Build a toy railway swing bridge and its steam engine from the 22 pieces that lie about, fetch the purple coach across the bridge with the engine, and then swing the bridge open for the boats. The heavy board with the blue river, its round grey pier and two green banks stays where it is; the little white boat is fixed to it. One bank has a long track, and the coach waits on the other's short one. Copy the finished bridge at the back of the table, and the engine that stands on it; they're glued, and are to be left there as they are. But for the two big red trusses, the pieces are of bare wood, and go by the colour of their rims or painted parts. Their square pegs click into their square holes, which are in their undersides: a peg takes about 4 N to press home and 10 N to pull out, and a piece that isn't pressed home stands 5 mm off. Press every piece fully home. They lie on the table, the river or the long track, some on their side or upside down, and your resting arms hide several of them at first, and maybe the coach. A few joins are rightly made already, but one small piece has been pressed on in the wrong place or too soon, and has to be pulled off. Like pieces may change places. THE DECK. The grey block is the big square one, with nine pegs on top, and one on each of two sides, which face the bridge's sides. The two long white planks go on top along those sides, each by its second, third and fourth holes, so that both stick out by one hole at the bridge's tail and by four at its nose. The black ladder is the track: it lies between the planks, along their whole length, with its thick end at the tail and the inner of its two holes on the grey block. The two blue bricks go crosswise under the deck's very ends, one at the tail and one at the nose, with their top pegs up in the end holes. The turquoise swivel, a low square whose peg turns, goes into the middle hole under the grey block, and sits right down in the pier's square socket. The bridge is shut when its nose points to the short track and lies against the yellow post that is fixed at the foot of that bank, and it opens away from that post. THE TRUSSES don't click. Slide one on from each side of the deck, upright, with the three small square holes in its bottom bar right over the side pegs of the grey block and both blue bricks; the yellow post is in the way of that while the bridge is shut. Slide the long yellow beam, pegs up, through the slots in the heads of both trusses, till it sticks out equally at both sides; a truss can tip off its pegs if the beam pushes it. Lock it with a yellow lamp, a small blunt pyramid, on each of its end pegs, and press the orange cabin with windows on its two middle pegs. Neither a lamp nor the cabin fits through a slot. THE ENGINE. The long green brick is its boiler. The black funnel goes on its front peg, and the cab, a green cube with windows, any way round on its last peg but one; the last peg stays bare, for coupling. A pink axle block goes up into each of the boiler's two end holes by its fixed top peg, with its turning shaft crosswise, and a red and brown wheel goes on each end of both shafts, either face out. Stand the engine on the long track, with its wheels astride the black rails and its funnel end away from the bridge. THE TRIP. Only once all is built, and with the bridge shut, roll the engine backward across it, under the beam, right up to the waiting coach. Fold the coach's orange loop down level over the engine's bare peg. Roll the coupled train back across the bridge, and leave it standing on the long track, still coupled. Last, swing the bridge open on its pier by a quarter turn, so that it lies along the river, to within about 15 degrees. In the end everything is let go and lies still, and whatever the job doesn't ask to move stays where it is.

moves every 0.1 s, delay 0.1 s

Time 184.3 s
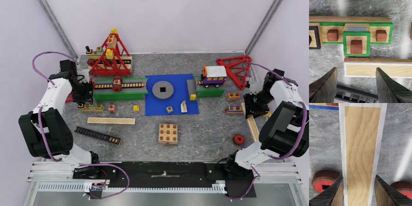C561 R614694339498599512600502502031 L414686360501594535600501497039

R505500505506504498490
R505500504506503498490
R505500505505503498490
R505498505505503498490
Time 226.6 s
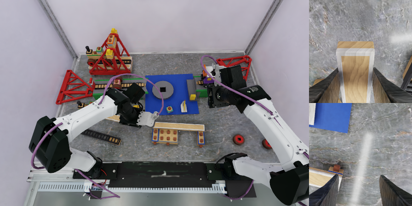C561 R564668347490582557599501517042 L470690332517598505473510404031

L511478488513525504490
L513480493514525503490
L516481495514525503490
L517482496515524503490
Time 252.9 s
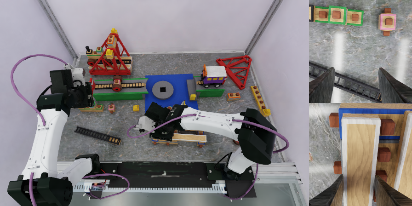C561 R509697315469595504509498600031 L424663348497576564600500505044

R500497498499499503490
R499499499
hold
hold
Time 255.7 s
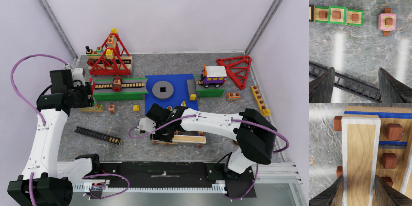C561 R509699315467594502508500600031 L424663348497576564600500505044

R500502500
R500505500
R502513500499500499490
R504521500499500497490
R506528499499499496490
R507533499498499495490
R508536498498499494490
R508536498498499494490
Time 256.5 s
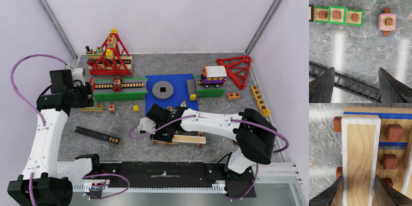C561 R509700315467594502508500600031 L424663348497576564600500505044

R509538498498499494490
R510538497498499494490
R511540497498499493490
R512543497497499493490
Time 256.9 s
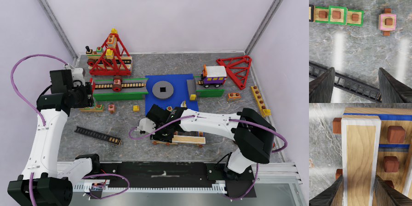C561 R509701315468595502508500600031 L424663348497576564600500505044

R512545497497499492490
R512546497497499492490
R512546497497499492490
R512545497497499492490
R512545497497499492490
R512545497497499492490
R512546497497499492490
R512545497497499492490
R512545497497499492490
R512545497498499492490
R508532498498499495504
R504519500499499497500
R500507501500500499508
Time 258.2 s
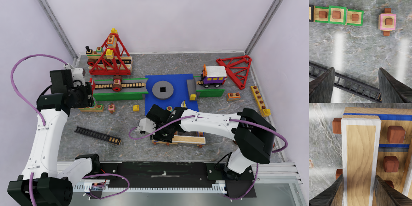C561 R509701315467594503508500600031 L424663348497576564600500505044

R497497502500500501500
R497498502500500501524
R497499502500500501524
R497499502500500501518
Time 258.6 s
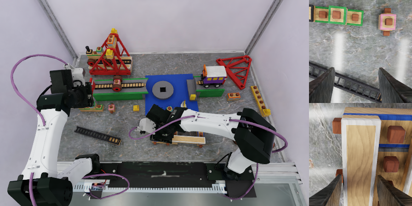C561 R509701315467595502508500600045 L424663348497576564600500505044

R497499502
R501484503
R504470504
R508460513502507501500
R510454522503514502500
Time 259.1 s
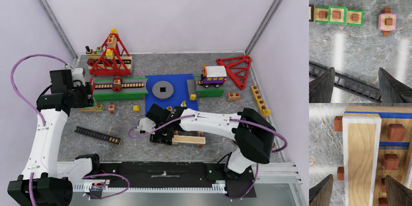C561 R509699314468595502509501600055 L424663348497576564600500505044

R512459531504522503495
R513467536504526503495
R513478537504528503490
R512483536504529503494
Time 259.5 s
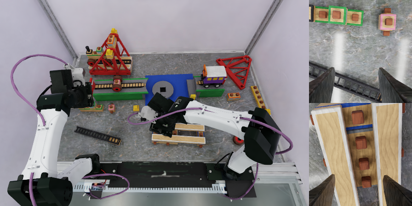C561 R510690322468594510527499596049 L424663348497576564600500505044

R510485538504530504500
R508487540505530505500
R507491541506530505494
R506495542506530506494
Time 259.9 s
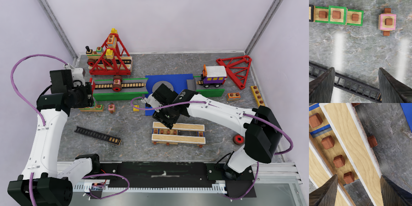C561 R514687331471593520553498585044 L424663348497576564600500505044

R504500543506530506494
R503501546507530507500
R502502545508529507500
R501501542508526507500
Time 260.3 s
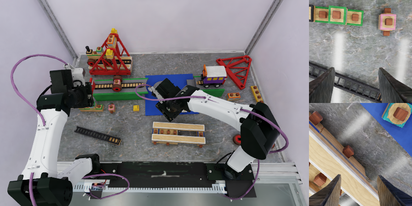C561 R517690341476592530574498567037 L424663348497576564600500505044

R500499538508522507500
R500499533508519506500
R501498530507516506500
R501498526507513505500
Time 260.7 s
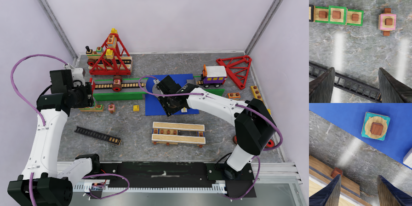C561 R517692348479590538586499551037 L424663348497576564600500505044

R502499524506511504500
R503501521506510503500
R503502520505509502500
R504503519505509502500
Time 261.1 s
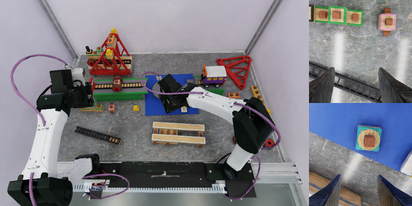C561 R517693352480588542591501543037 L424663348497576564600500505044

R505502517504508501500
R505500514504506501500
R505499512504504500500
R504498511504503500500
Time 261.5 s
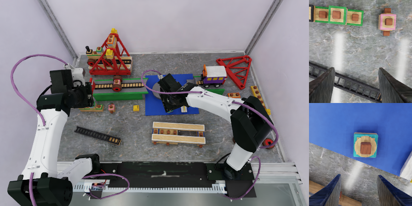C561 R517694354481588544593501538037 L424663348497576564600500505044

R504498510504503500500
R504499510503503500500
R504499508503502500500
R504500506
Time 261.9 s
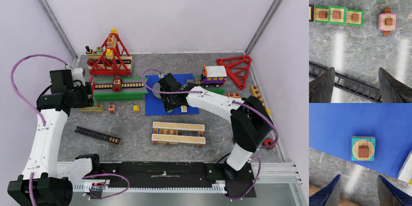C561 R517693356481587546593501536037 L424663348497576564600500505044

R502500502
hold
R501502498
R501501498
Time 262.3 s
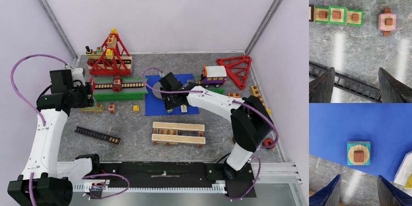C561 R518693357482586548594501535037 L424663348497576564600500505044

hold
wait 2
R499508501
R499514503
R498519504499499499500
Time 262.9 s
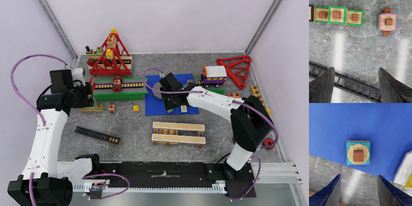C561 R518694357482586547594500535037 L424663348497576564600500505044

R498517504
R498515505
R498511505
R498511505
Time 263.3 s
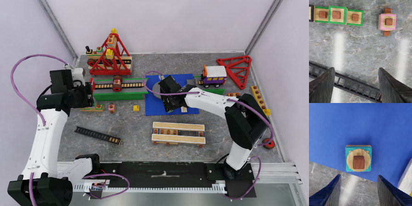C561 R518699357483587547594500535037 L424663348497576564600500505044

R498511504
R499512504
R499512504
R499510504
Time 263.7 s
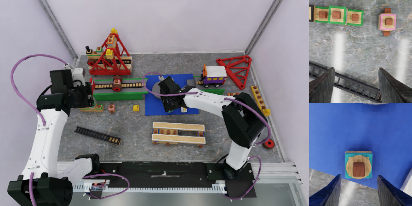C561 R518701358483587547594500535037 L424663348497576564600500505044

R499507502
R499504501
R499503501
R499503501
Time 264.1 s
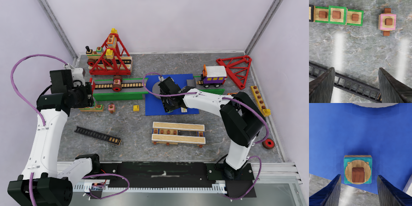C561 R517703359483586547594500535037 L424663348497576564600500505044

R499503500
R500503500
hold
hold
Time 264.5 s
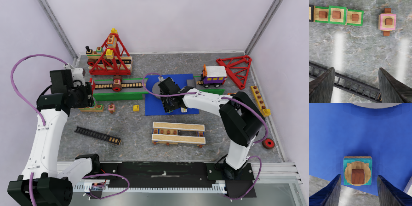C561 R518704359483587547594499535037 L424663348497576564600500505044

hold
R498500499
R498500499
hold
